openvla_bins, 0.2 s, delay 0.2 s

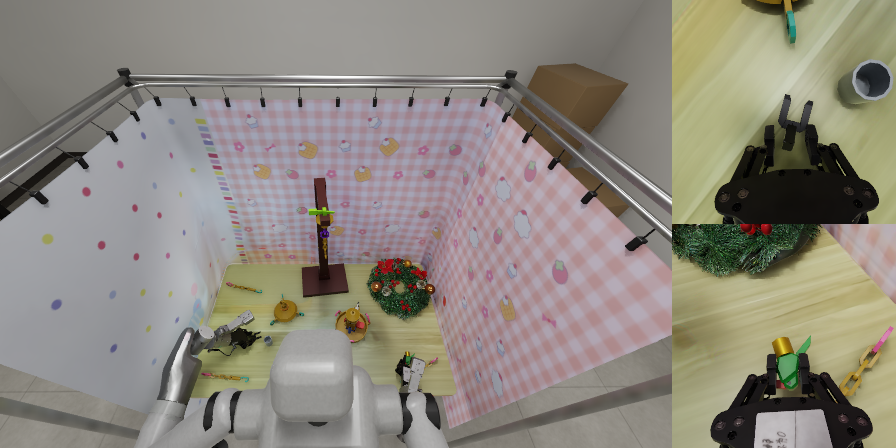R 282 535 1044, 25 -33 91, 95 25 -17, 20. L -362 479 1131, 42 30 86, 64 57 -52, 28. Camera 1173, 1 -69 -72

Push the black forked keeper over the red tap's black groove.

128 128 128 128 128 128 27 128 128 128 128 128 128 0
